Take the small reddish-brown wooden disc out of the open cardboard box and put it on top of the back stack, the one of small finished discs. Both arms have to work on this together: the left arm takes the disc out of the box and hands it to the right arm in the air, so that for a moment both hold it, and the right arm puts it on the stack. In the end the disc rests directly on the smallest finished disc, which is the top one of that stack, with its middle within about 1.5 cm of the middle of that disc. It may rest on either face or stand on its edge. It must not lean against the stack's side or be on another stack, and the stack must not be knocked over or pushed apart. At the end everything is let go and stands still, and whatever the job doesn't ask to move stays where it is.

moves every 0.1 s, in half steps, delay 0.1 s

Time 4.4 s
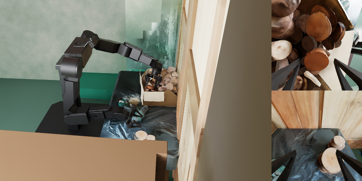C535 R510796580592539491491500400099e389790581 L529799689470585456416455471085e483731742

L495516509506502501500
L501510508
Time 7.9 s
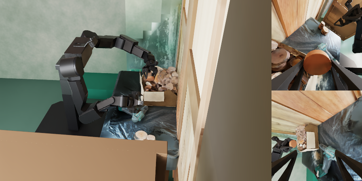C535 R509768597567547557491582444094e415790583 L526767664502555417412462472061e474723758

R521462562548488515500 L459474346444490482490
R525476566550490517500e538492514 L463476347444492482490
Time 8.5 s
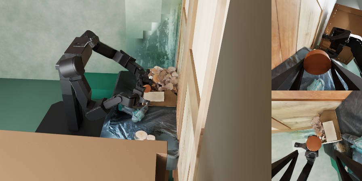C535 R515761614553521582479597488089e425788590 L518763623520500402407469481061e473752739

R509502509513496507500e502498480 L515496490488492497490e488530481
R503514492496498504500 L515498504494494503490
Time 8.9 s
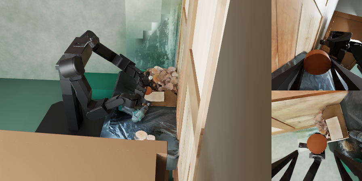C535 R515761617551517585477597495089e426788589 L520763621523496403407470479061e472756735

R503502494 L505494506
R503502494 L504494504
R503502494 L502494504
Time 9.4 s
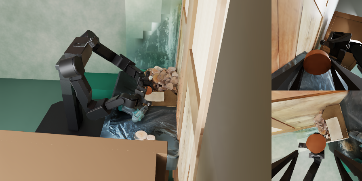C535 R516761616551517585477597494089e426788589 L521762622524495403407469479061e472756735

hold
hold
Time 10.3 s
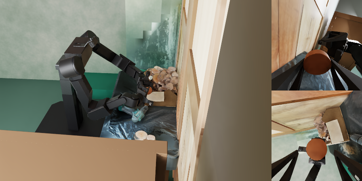C535 R519762621550518585477597493089e428787587 L521762622524495403407469479061e472756735

R507506509
R506502517e502496480
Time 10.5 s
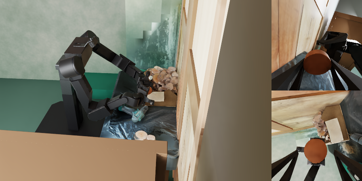C535 R520763621550519584476597492089e429787586 L521762622524495403407469479061e472756735

R507500523e504494477
R504506518
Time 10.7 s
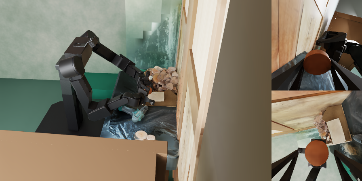C535 R521762623550518585477597493089e429786584 L520762622524495403407469479061e472756735

R506504517
R506502521
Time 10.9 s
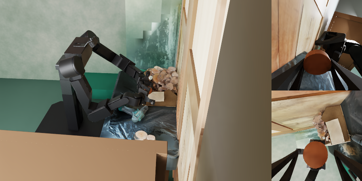C535 R522763622551519584476597493089e429786583 L520762622524495403407469479061e472756735

R502500520e505496493
R500498518e503498492
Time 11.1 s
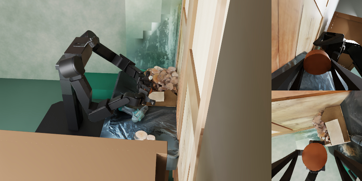C535 R523763623551518584476597494089e430786583 L520762622524495403407469479061e472756735

R495498513
hold
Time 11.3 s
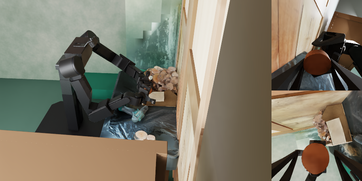C535 R522763625550518585476597493089e430786582 L520762622524495403407469479061e472756735

R498498504
R499498506
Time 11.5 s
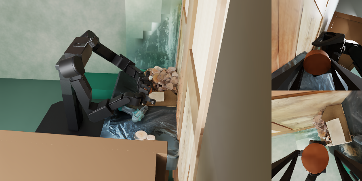C535 R523763624550518584476597493089e430786582 L520762622524495403407469479061e472756735

R498498504
R498498504
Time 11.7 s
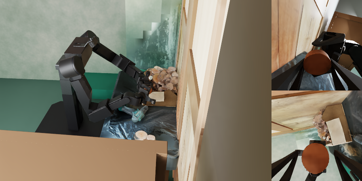C535 R522763625550518585476597493089e430786582 L520762622524495403407469479061e472756735

hold
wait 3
R500500500500500500460
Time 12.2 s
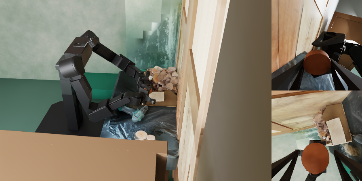C535 R522763625550518585476597493089e430786582 L520762622524495403407469479061e472756735

R500500500500500500460
R500500500500500500472
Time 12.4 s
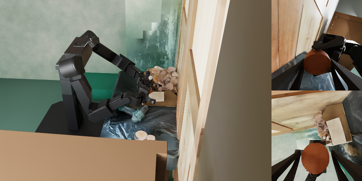C535 R522763625550518585476597493068e430786582 L520762622524495403407469479061e472756735

R500500500500500500488
R500500500500500500488
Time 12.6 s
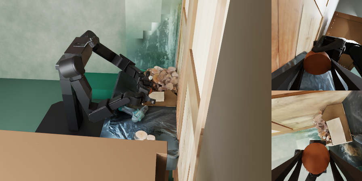C535 R522763625550518585476597493061e430786582 L520762622524495403407469479061e472756735

R500500500500500500488
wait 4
L500500500500500498525
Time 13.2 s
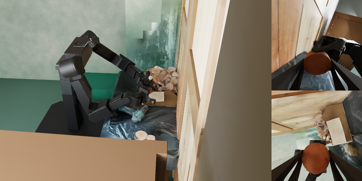C535 R522763625550518585476597493061e430786582 L520762622524495403407469479061e472756735

L500500500500500498525
L500502500502500500519
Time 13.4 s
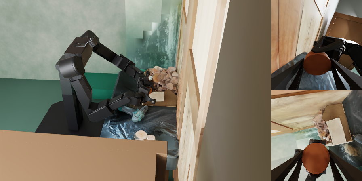C535 R522763625550518585476597493061e430786582 L520762622524494403407469479074e472756735

hold
hold
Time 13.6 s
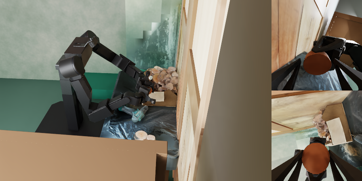C535 R522763625550518585476597493061e430786582 L520762622524495403407469479084e472756735

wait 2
R501500490 L499500506
R502500480 L497500512
R503504451490500497490 L494504535
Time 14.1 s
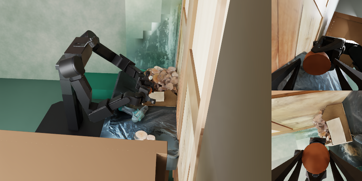C535 R522763625549518585476597493061e430786581 L520762622523494403407469479084e472756736

R506508425481500496490 L492508555
R499514398463502490490 L492512575
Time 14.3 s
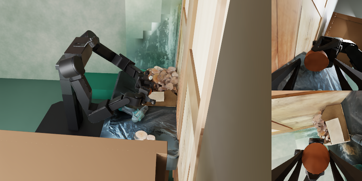C535 R522763621548520585477597490061e430785578 L519762624523494403407470480084e471755738

R492518390450502487490 L488510578
R478522392444502486490 L489504566
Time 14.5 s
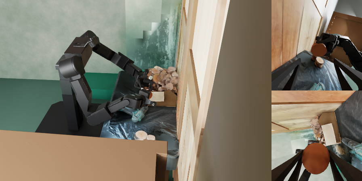C535 R522766607551533580481594473061e428781566 L517763633523495403407470480084e468754744

R471518403442498484490e461454384 L490504555
R464522409444496484490e450452391 L494502537
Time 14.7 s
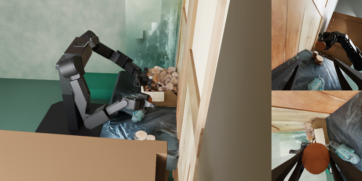C535 R520767598553544572487589455061e425777554 L516763638523495403407470479084e465752748

R457532404442498486490 L495502527e482502518
R456536406444500486490 L500502516e487506507
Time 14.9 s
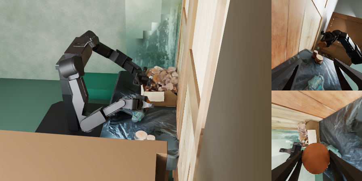C535 R518769590555553565491581442061e422774547 L516763639523495403407470479084e464752750

R456536412444498486490 L501502510
R456540412444498488490 L503502506
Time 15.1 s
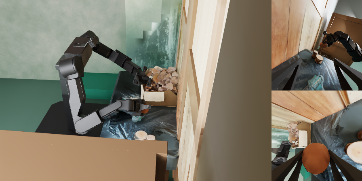C535 R514772580558561553495568427061e416770539 L516763640523495403407470479084e463753750

R456542412444498488490 L503502506
R459548416444498488490 L503502506
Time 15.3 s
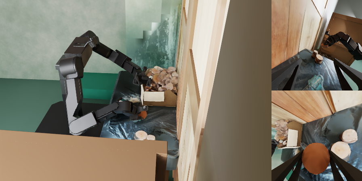C535 R511776571562568540498553415061e409766533 L515763640523495403407470479084e463753750

R459556420444498488490 L503502506
R471562437447498490490 L503502506
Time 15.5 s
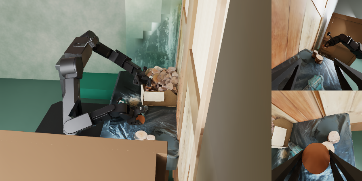C535 R508780562566570526500535406061e403762529 L516763640523495403407470479084e463753750

R481568452449498492490 L503502506
R496554478463496494490 L500502504
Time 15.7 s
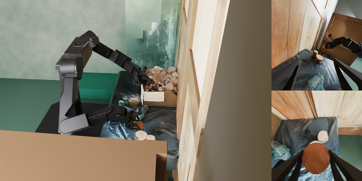C535 R506785556570570512502515401061e399759527 L516763641523495403407470479084e463753750

R497546488474498501490
R499526492486500502490
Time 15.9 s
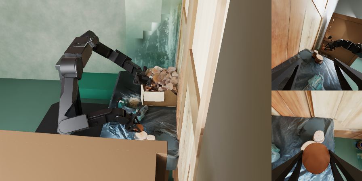C535 R506789554571570505503504400061e398759526 L516763641524495403407469479084e463753750

R498514498
R500506496
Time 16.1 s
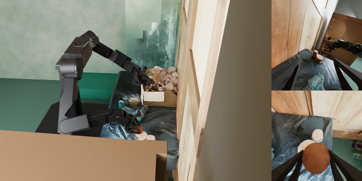C535 R506791554571570502504500400061e399759526 L516763641524495403407469479084e463753750

R500506496
R498506498
R498504498
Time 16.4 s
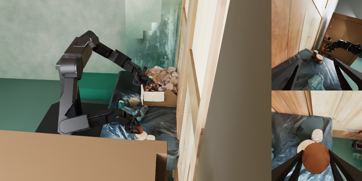C535 R506791554571570502503500400061e399759526 L516763641524495403407469479084e463753750

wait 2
R518502500
R534502500
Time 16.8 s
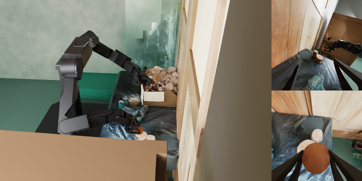C535 R506792553571571502503500400061e399759526 L516763641524495403407469479084e463753750

R561504501
R575506506
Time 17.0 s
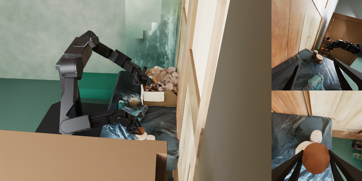C535 R509792553571571502503500400061e402759527 L516763641524495403407469479084e463753750

R557510504
R549518503
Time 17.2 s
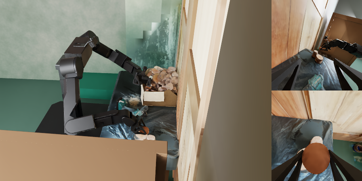C535 R518792554572570502503500400061e409761529 L516763641524495403407469479084e463753750

R546520501
R539518504
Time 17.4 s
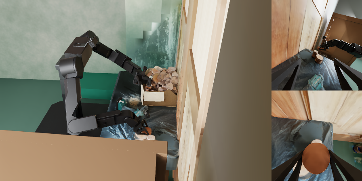C535 R520794553571571502503500400061e412761530 L516763641524495403407469479084e463753750

R528510503
R518514500
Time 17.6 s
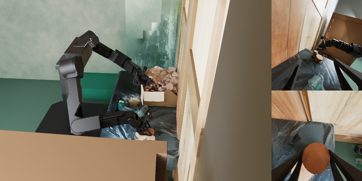C535 R524795554571571502503500400061e415762531 L516763641524495403407469479084e463753750

R512522503
R507522507
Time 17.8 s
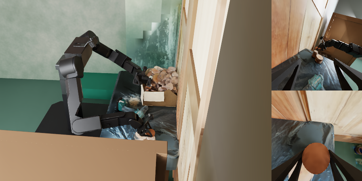C535 R525797553571570502502500400061e416763532 L516763641524495403407469479084e463753750

R503524506
R501522506
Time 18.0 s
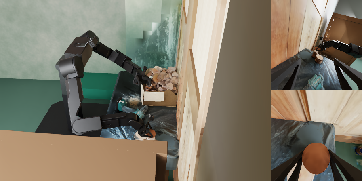C535 R526799553571570501502500400061e416763532 L516763641524495403407469479084e463753750

R501520506
R501518506
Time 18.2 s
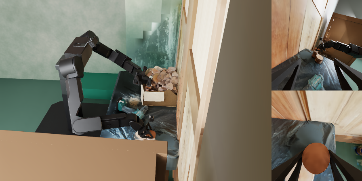C535 R526800553571570501502500400061e417763533 L516763641524495403407469479084e463753750

R499518506
R499520506
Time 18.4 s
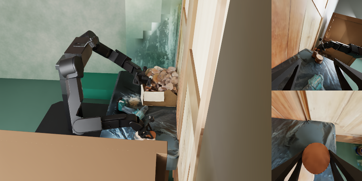C535 R526802553571570501502500400061e417764533 L516763641524495403407469479084e463753750

R497518506
R497516506
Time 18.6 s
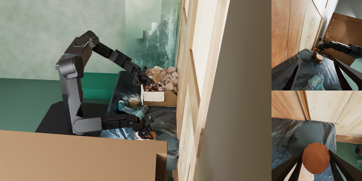C535 R526802553572570501502500400061e417764533 L516763641524495403407469479084e463753750

R497510506
R497506508
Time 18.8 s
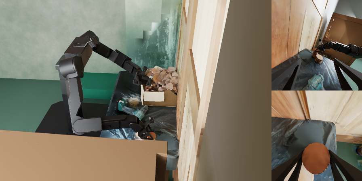C535 R526803553571570501502500400061e417764533 L516763641524495403407469479084e463753750

R499504508
R497506508
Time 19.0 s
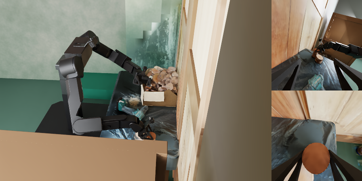C535 R526803553571570501502499400061e417764533 L516763641524495403407469479084e463753750

R497504508
R498502504
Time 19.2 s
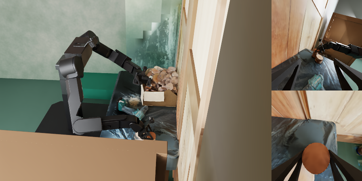C535 R526804553571570501502500400061e417764534 L516763641524495403407469479084e463753750

hold
hold
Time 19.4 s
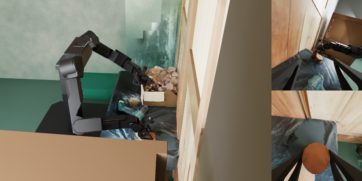C535 R526804553571571502503500400061e417764534 L516763641524495403407469479084e463753750

hold
R502498500500500500525
R502498500500500500525
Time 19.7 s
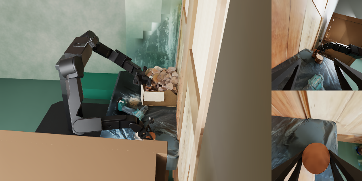C535 R526804553571571502503500400063e417764534 L516763641524495403407469479084e463753750

R502498500500500500520
hold
